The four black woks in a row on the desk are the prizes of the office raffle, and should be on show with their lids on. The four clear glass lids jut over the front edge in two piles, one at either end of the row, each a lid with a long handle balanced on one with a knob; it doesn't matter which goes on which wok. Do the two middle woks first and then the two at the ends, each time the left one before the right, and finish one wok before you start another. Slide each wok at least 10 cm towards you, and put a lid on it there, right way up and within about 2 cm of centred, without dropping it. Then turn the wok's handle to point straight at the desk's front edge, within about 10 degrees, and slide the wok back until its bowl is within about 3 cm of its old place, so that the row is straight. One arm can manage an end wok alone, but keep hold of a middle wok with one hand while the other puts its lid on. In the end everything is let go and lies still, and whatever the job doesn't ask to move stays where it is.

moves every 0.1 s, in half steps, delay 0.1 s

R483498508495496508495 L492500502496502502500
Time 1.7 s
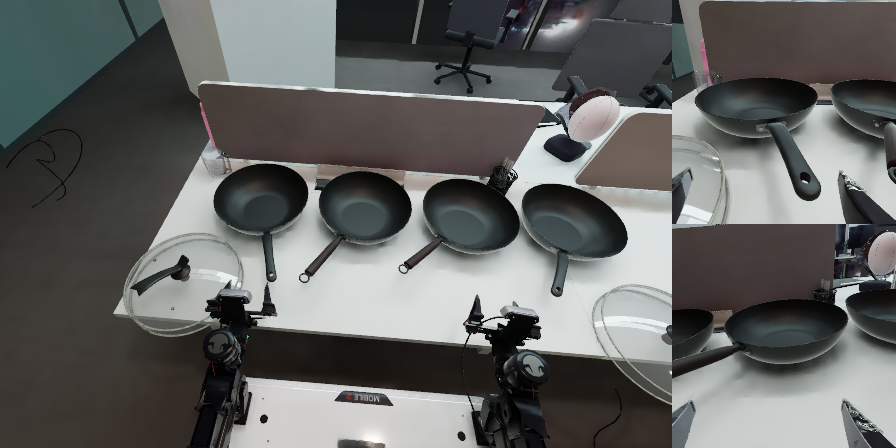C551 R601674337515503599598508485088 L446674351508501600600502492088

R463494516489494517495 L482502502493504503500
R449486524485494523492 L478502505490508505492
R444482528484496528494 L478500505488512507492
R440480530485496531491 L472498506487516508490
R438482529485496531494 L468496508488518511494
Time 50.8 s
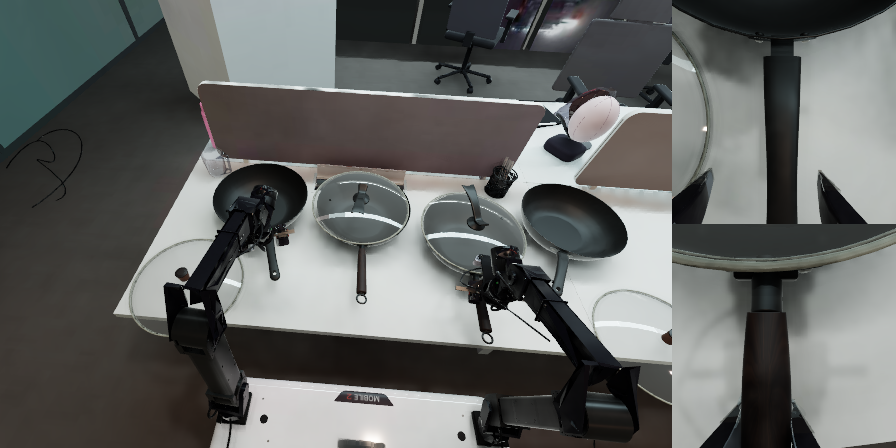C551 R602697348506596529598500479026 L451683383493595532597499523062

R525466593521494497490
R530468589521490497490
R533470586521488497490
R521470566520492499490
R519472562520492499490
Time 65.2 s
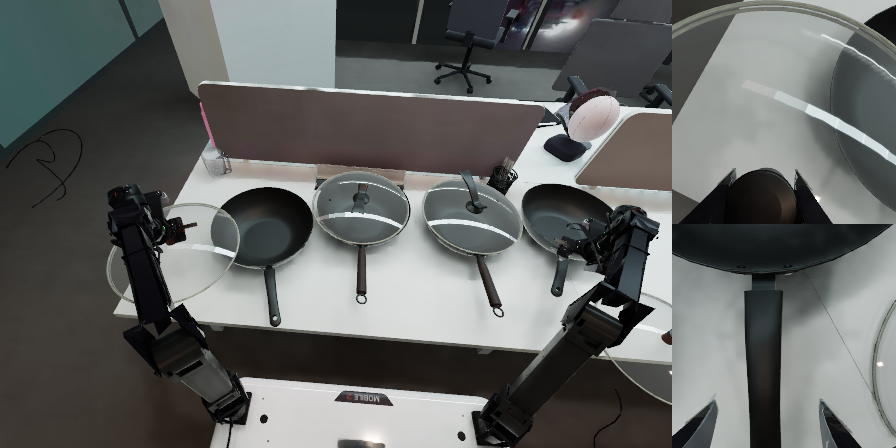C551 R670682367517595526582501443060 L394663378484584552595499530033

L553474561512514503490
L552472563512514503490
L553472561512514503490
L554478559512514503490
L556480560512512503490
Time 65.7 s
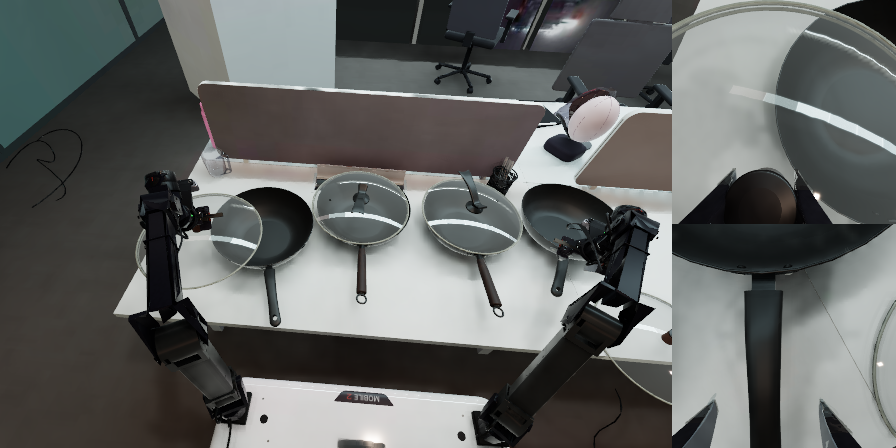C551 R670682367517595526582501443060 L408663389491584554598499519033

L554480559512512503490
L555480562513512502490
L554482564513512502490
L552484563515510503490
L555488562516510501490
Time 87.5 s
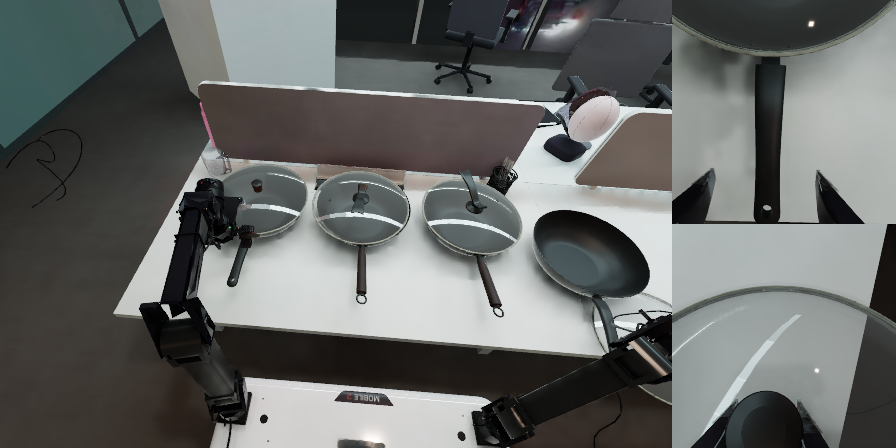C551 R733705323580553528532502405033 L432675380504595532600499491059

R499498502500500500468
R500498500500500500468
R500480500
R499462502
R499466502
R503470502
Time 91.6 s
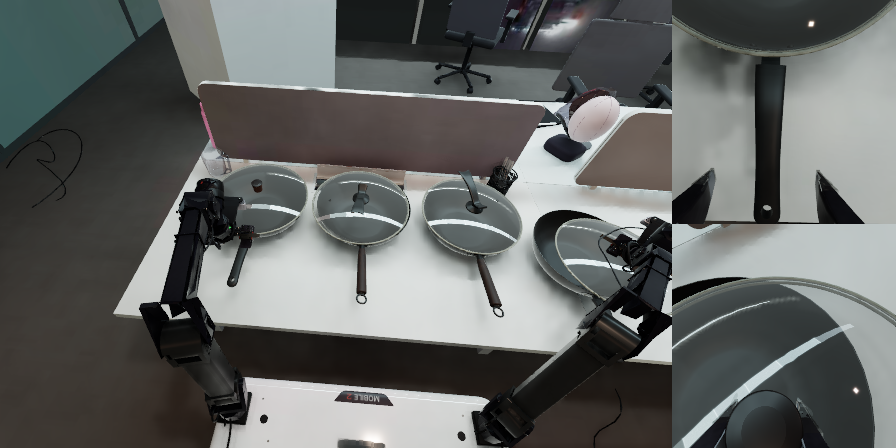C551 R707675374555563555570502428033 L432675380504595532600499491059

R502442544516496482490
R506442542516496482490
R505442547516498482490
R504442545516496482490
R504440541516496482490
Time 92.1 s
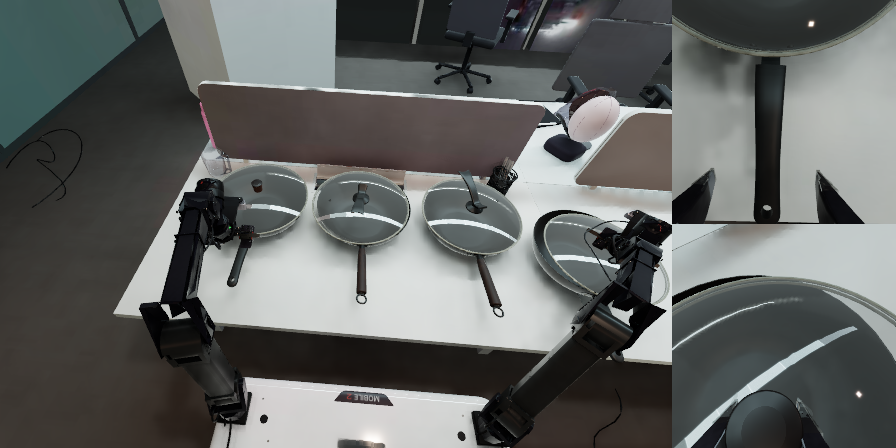C551 R704677381554563556571502430033 L432675380504595532600499491059

R507436538518496483490
R509434534518498483490
R512436529518498483490
R512436529516498482490
R511438531516498482490
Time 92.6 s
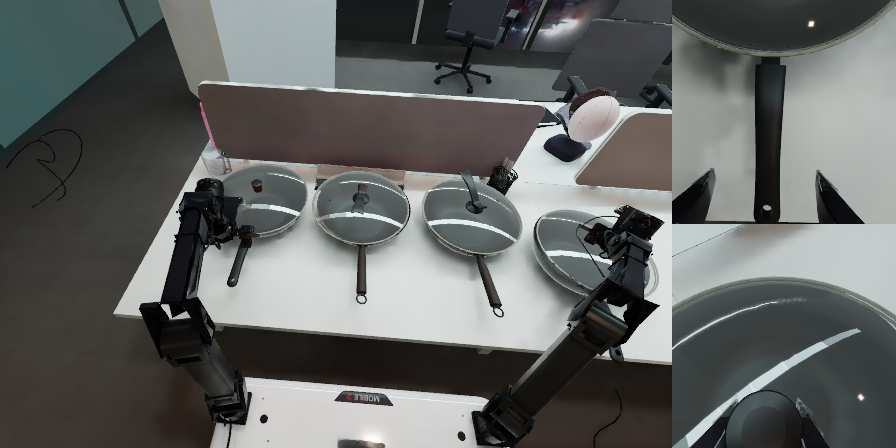C551 R701678386552563558573502432033 L432675380504595532600499491059

R510436528516498482490
R511434524518498483490
R513432520518498483490
R516432520518500483490
R517432518518500483490
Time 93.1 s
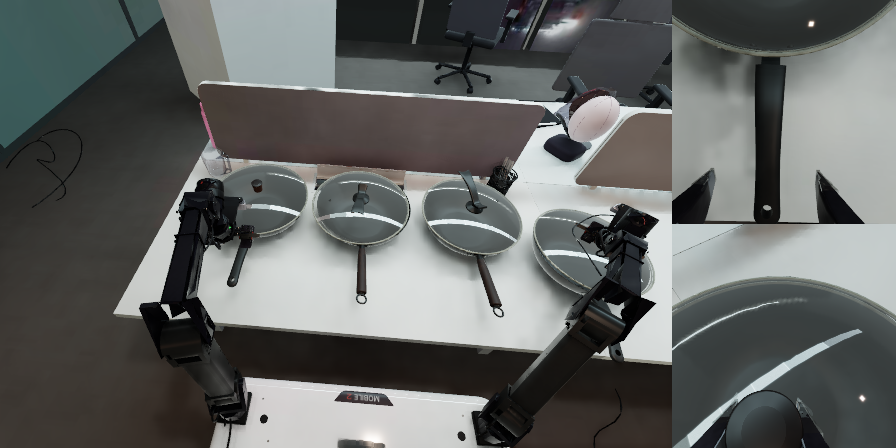C551 R700679388552563558573502432033 L432675380504595532600499491059

R517432518518500483490
R515432517518498483490
R515442514514498485490
R509458508509500489490
R505472503506500494490
R502486501
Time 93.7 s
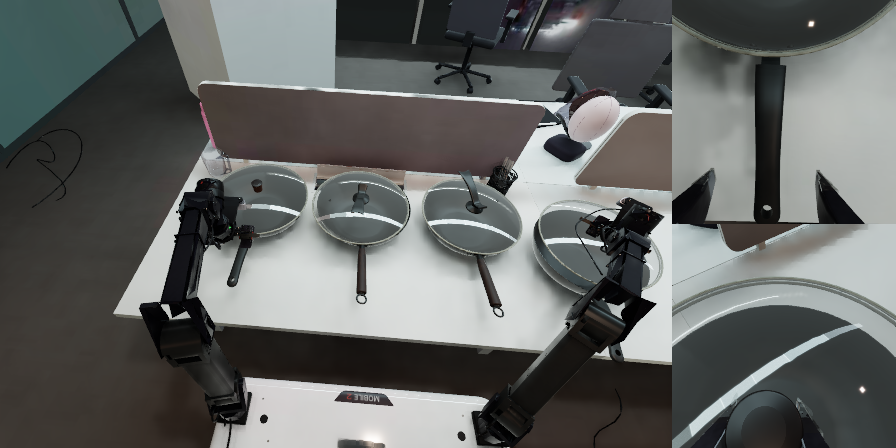C551 R703673390555556562573502432033 L432675380504595532600499491059

R500490500
R500490500
R500492500
R500496500
hold
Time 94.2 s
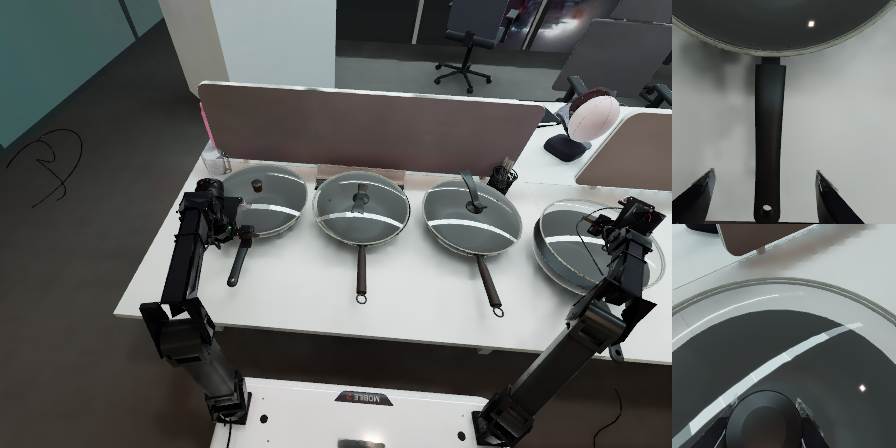C551 R703671390556555562573502432033 L432675380504595532600499491059

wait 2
R502516501
R501534503498500503490
R501546503497500505490
R499556502494500506490
R499560502494500506490
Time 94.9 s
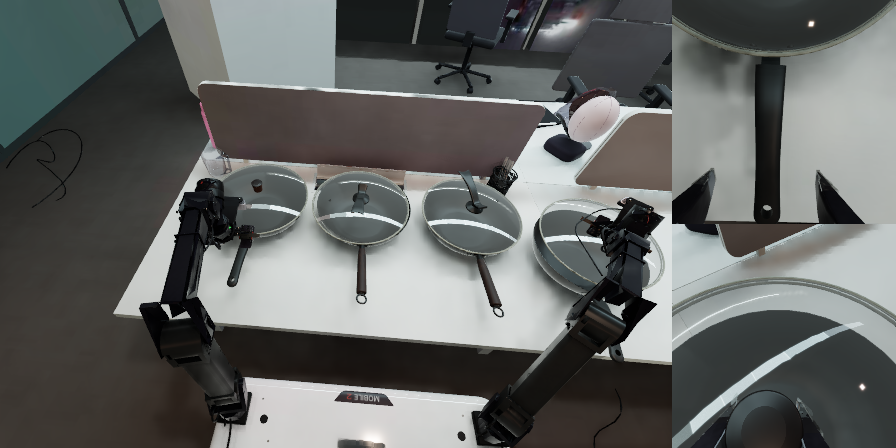C551 R703673390556554562573502432033 L432675380504595532600499491059

R499558502496500507490
R499562502497500505490
R499564502
R499550502498500503524
R498536503497500505524
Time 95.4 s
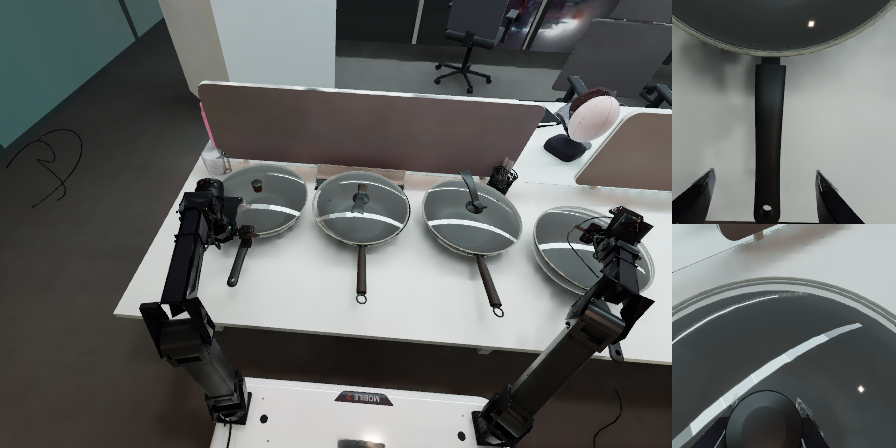C551 R703681390556555562573502432035 L432675380504595532600499491059

R494530501495500504518
R483576486482500517500
R480606482478500524500
R480608482476500525500
R484588485480500520500
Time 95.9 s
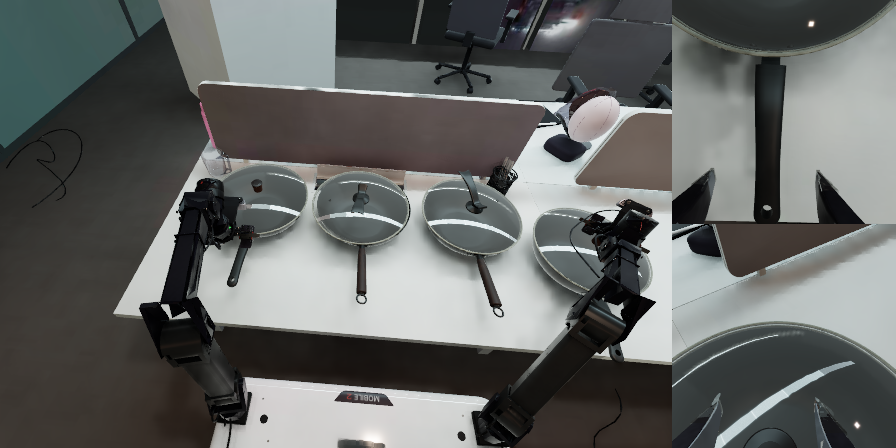C551 R705675392559547566573502432055 L432675380504595532600499491059

R476546478486500515500
R473504473492500509500
R468474458492498505507
R466458447492496502507
R466472447488494504500
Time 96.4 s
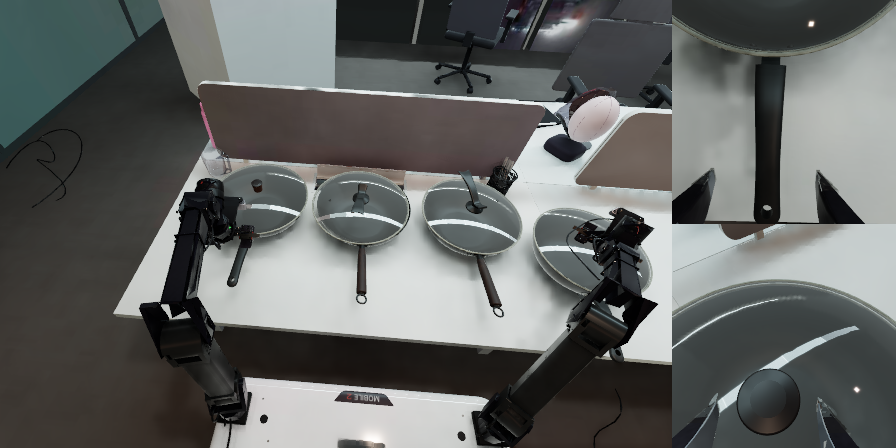C551 R700678386556556562573502432060 L432675380504595532600499491059

R472498437480492506500
R471518427474488507500
R474526423471486508500
R474524423470486506500
R469522423470484506500
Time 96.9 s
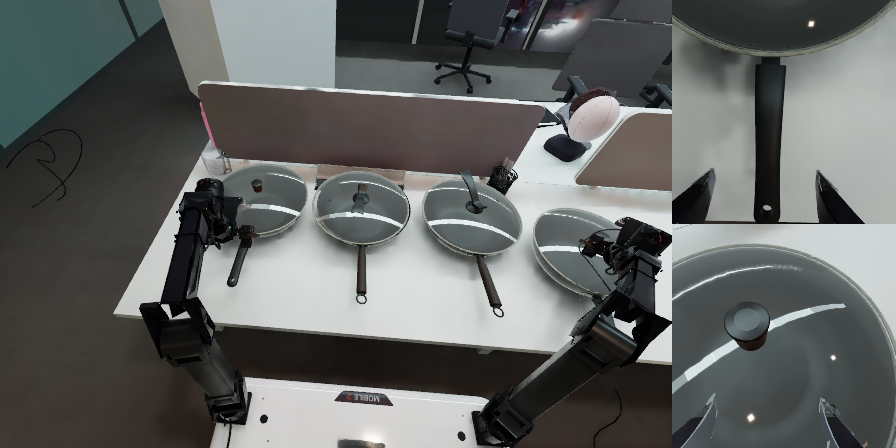C551 R694676371550565556578494438061 L432675380504595532600499491059

R468522424471484508500
R469522423470484509500
R469522423468484508500
R468522424470484509500
R468522422470484509500
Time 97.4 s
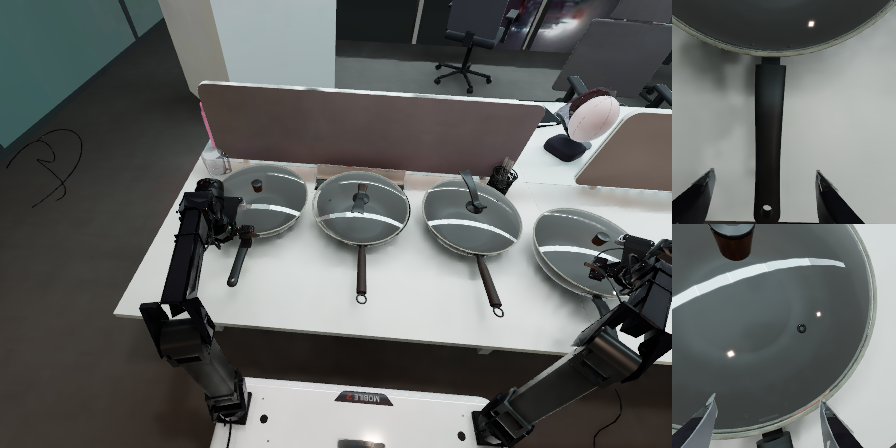C551 R689678353543578546584484449061 L432675380504595532600499491059

R466524420470484509500
R466522423471486508500
R475516450481490507500
R480516458481492507500
R479516455481492507500
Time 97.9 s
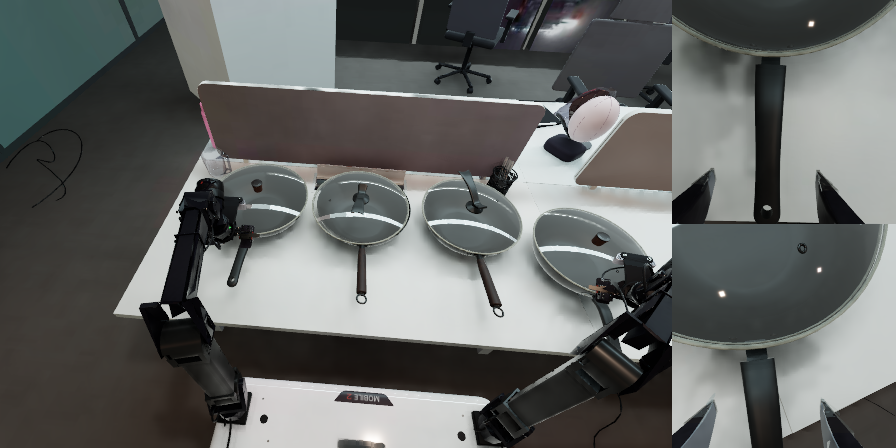C551 R685680339537586536589478460061 L432675380504595532600499491059

R478516453481494507500
R481514459486494507500
R481514466488494507500
R483512472488496507500
R485510476490496505500
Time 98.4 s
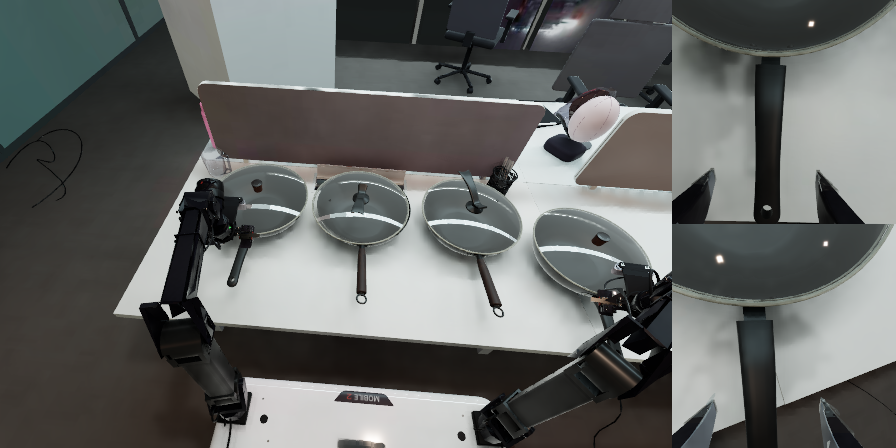C551 R683681331534589529591476467061 L432675380504595532600499491059

R485510476491496506500
R485510476491498506500
R485510476491498506500
R484510480491498506500
R488510485494498506500
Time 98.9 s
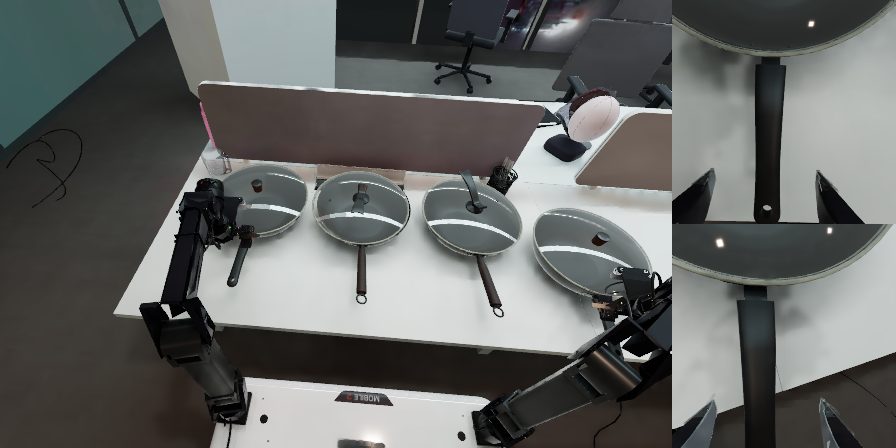C551 R682681328534591526592475470061 L432675380504595532600499491059

R488510490496500507500
R489508491496500507500
R489508491497500505500
R489508491497500505500
R493506493
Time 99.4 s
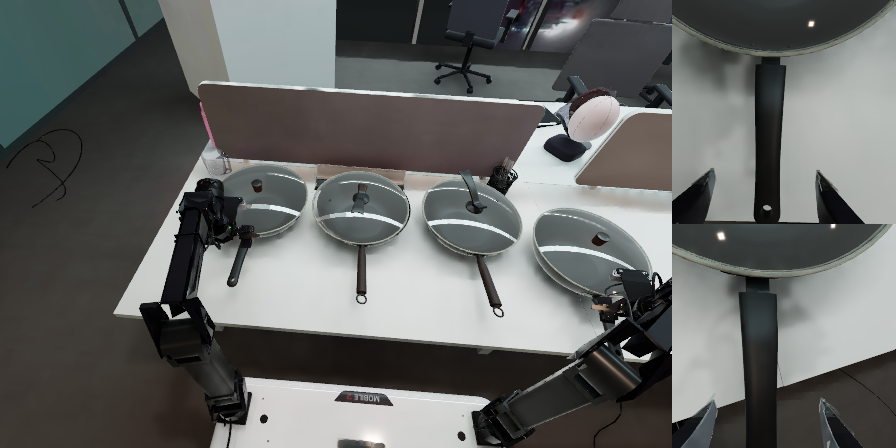C551 R681682327532591525592475470061 L432675380504595532600499491059

R495504497
hold
hold
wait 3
R502518504
R505538510500504500500
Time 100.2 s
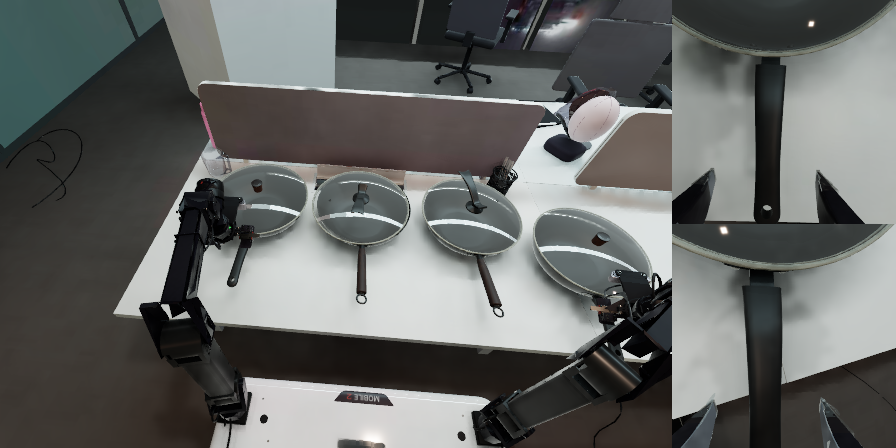C551 R680683326531592524593476471061 L432675380504595532600499491059

R512548515500504500492
R516550515501504498492
R516542513501502498492
R516532513501502498495
R511518509501502498460
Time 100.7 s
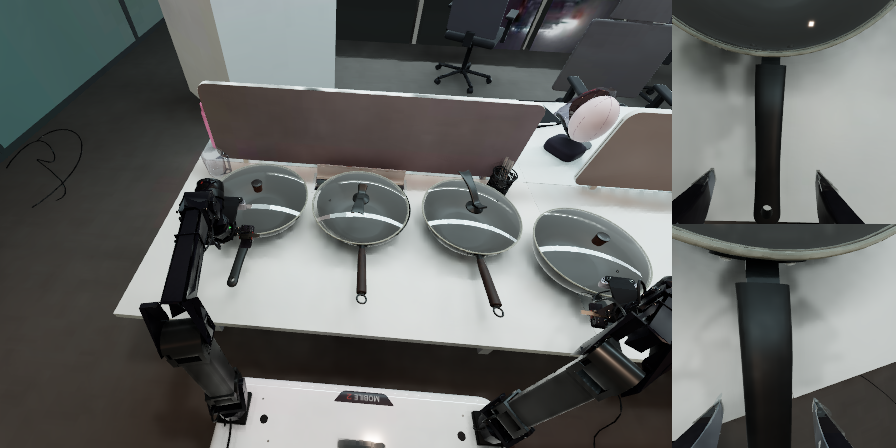C551 R682693328531592522592477469052 L432675380504595532600499491059

R506508506501500498460
R505502503503500499464
R505502503503500499474
R503502507503500499474
R503502507503500499474
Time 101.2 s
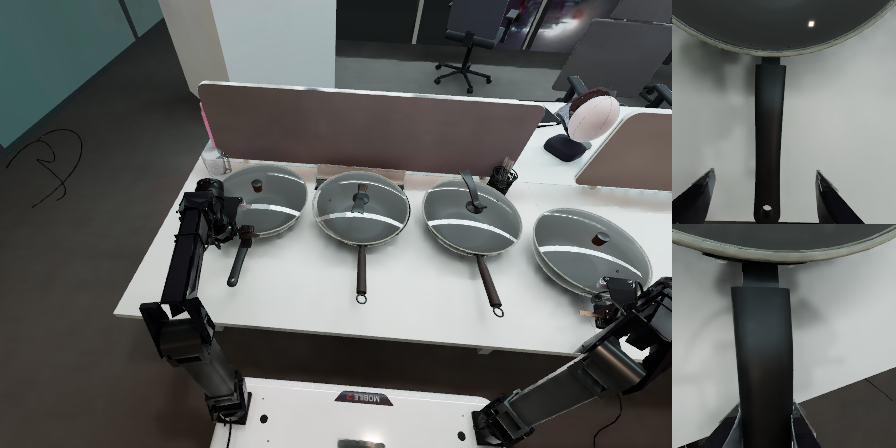C551 R682695328531592522592476469027 L432675380504595532600499491059

R512490515504494498490
R521478523507486497490
R529470536511478498490
R532462550517474496490
R533462562521470497490
R535464575524468496490
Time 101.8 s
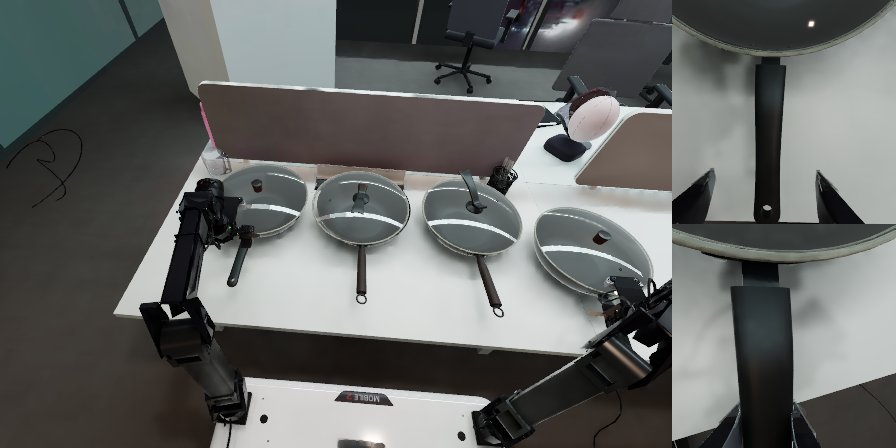C551 R688693329529593522594476476027 L432675380504595532600499491059

R528468585523470498490
R520468590522472500490
R507470595522478500490
R496472598521482501490
R489474598519484503490
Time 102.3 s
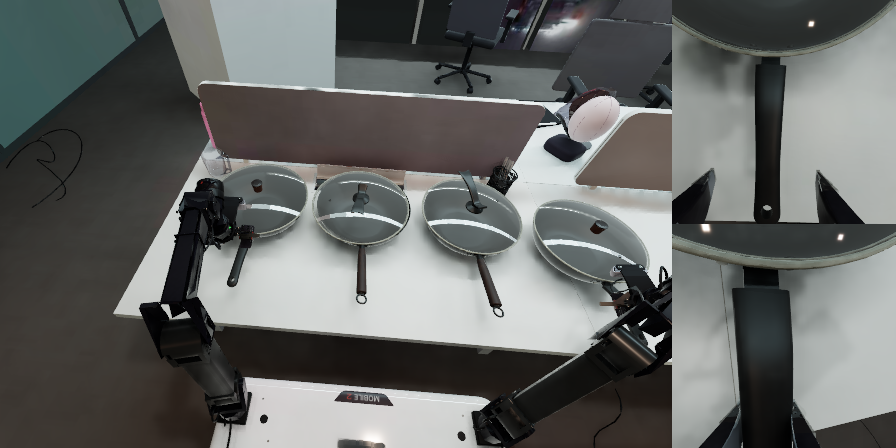C551 R697692339527592527596476486027 L432675380504595532600499491059

R486474598518486502490
R488474595518486502490
R490474592518486502490
R493478591516486501490
R494482587515486503490
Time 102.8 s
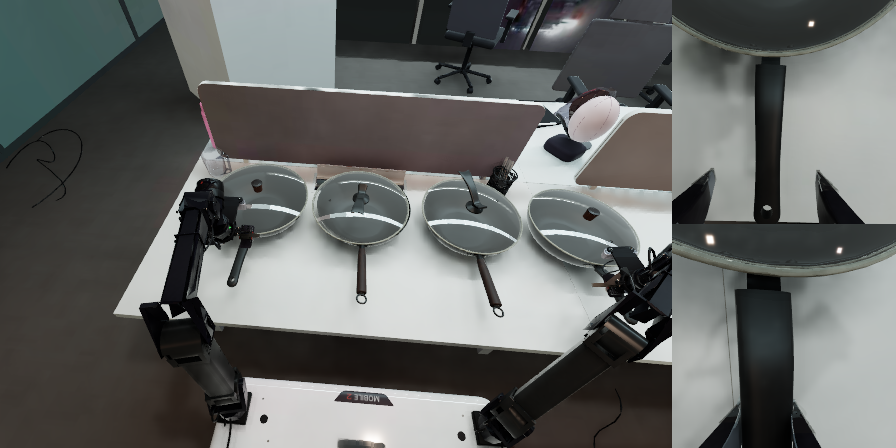C551 R699692353526592530596476488027 L432675380504595532600499491059

R490482567515486503490
R487486553515488503490
R487490546513488502490
R490496534511492502530
R489498524509494501530
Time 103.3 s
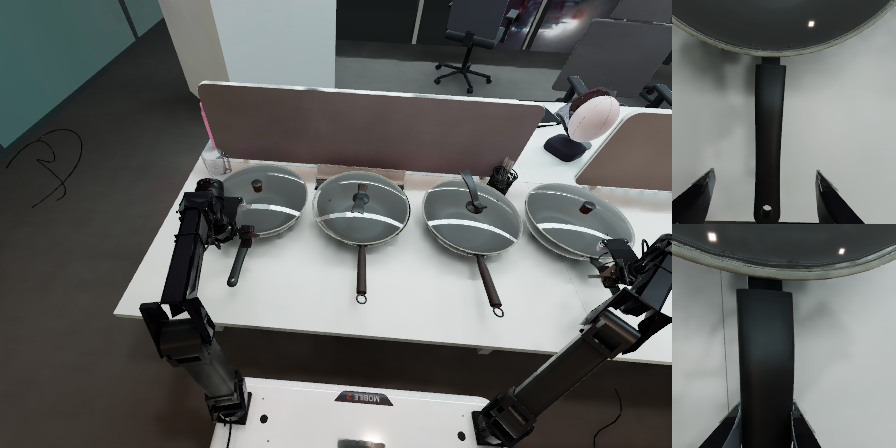C551 R700693359525592531597476491029 L432675380504595532600499491059

R492498512504496501524
R499504490497502501505
R504498486
R504496483496504499500
R504496483494504498500
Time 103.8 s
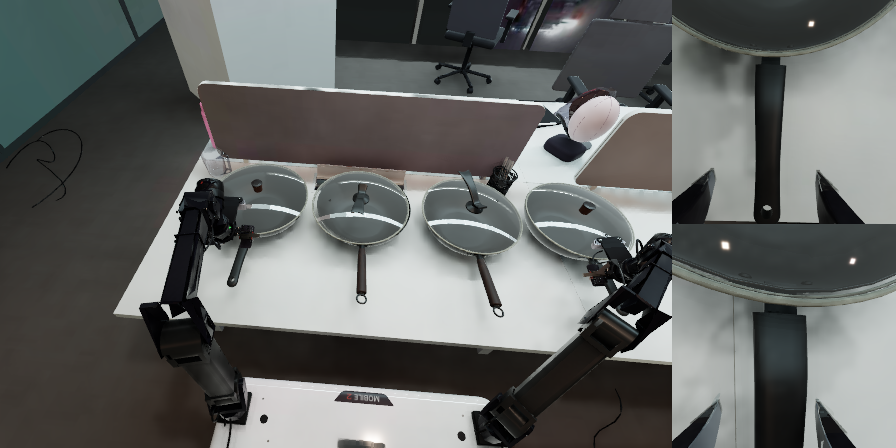C551 R699695362524591534597477492055 L432675380504595532600499491059

R504496479493504500500
R504498476493504500500
R502496482496504499500
R500498488
R499494494
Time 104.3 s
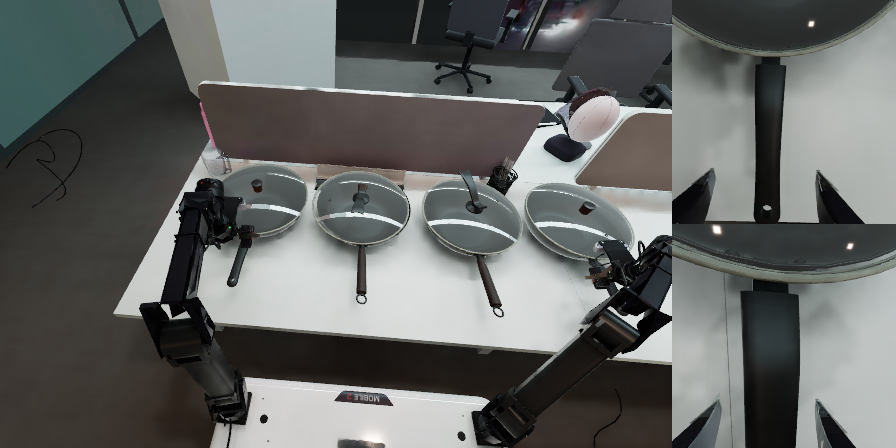C551 R699695359525592530597477491055 L432675380504595532600499491059

R499492494
R499490494
R501490496
R501492496
R499496497
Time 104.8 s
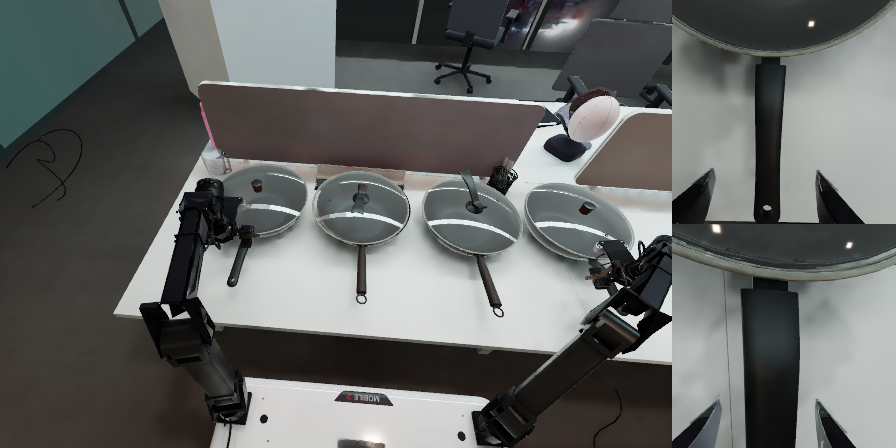C551 R699695359525592530597477491055 L432675380504595532600499491059

R499496497
hold
hold
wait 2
R498484496
R494468491
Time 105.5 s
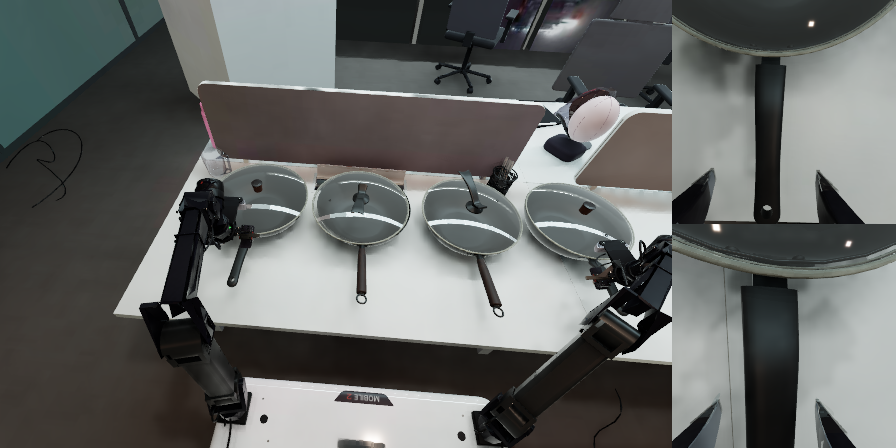C551 R699694359525592530597477491055 L432675380504595532600499491059

R487440484
R481418478
R476418478499498502506
R478428479498498503506
R483466486
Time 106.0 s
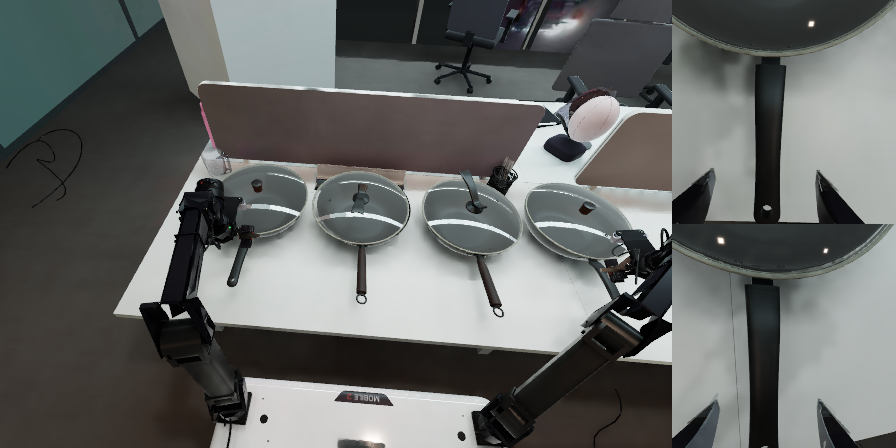C551 R697676355527591530596475489059 L432675380504595532600499491059

R490500493497498505500
R493518500497498505500
R498514503
R498512503
R499510504
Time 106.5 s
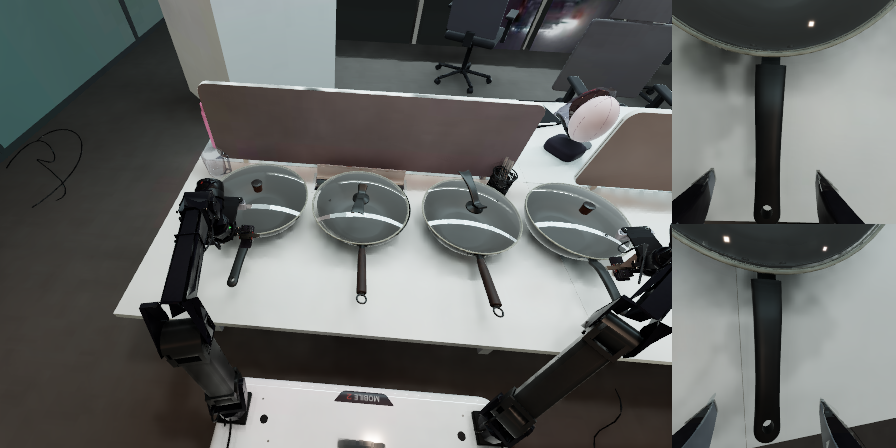C551 R695673353526592529596476489061 L432675380504595532600499491059

R499510504
R501504503
hold
hold
hold
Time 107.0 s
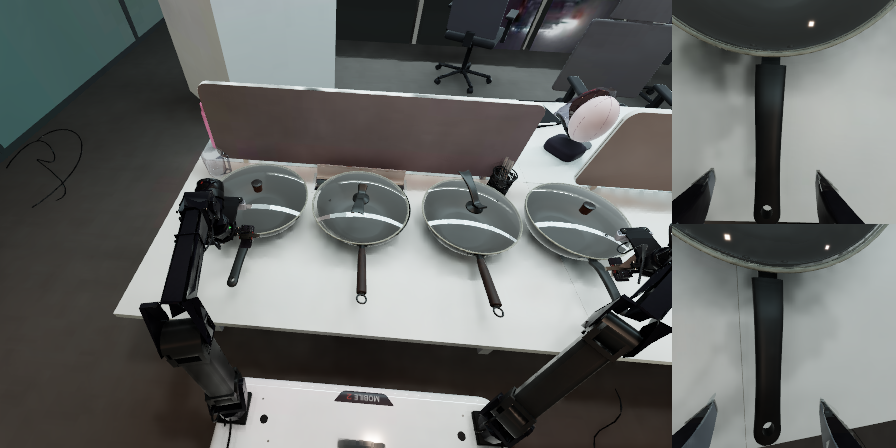C551 R695674353525592529597476490061 L432675380504595532600499491059

hold
hold
hold
hold
hold
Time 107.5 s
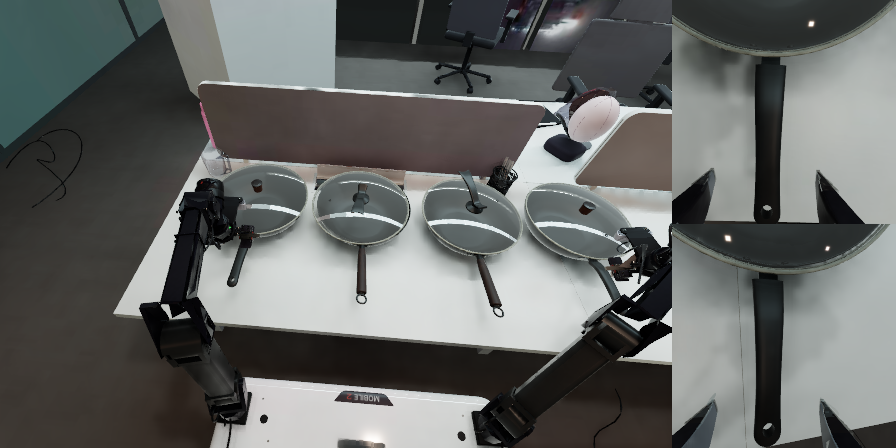C551 R695674354525592529597477490061 L432675380504595532600499491059

hold
hold
hold
hold
hold
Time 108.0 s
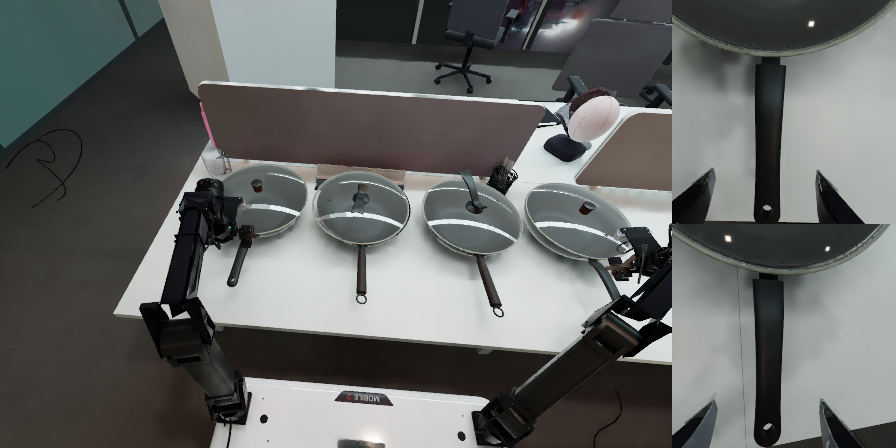C551 R695674354525592529597476490061 L432675380504595532600499491059

done
